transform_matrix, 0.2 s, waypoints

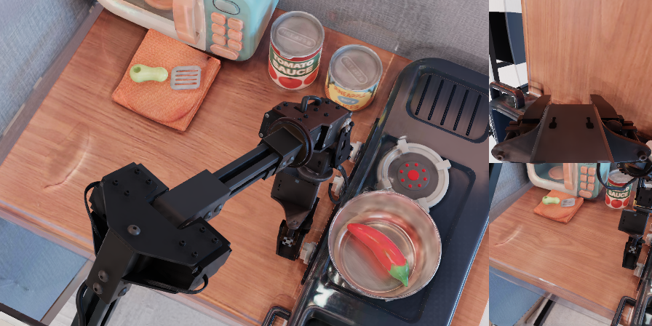R 296 -115 40, -51 -4 -86, 85 6 -52, 41. Camera 38 -182 854, 35 18 -92, 45 -89 0
matrix: -0.076 0.854 -0.514 0.296 0.997 0.064 -0.041 -0.115 -0.002 -0.516 -0.857 0.040; gripper: 0.041

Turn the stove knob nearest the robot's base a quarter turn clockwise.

matrix: -0.060 0.846 -0.530 0.286 0.998 0.054 -0.027 -0.128 0.006 -0.530 -0.848 0.029; gripper: 0.042
